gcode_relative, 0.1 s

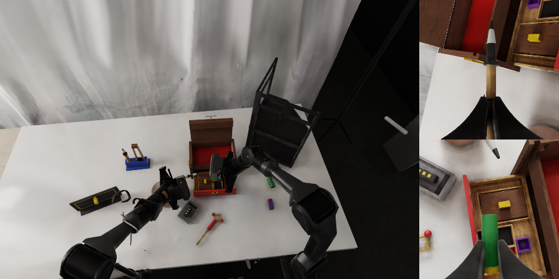R 324 -42 139, 11 45 -88, 99 -16 4, 14. L 323 123 144, 71 -36 -61, -69 -20 -69, 8. Camera -121 25 1057, 56 -4 -82, -9 -100 -1

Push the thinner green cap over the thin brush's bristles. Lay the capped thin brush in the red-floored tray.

T1 G91 G1 X-0.4 Y1.4 Z1.1 A0.4 B-0.4 C1.2 S0.0
T2 G91 G1 X-1.5 Y-1.6 Z-0.7 A0.5 B-1.2 C-1.0 S0.0
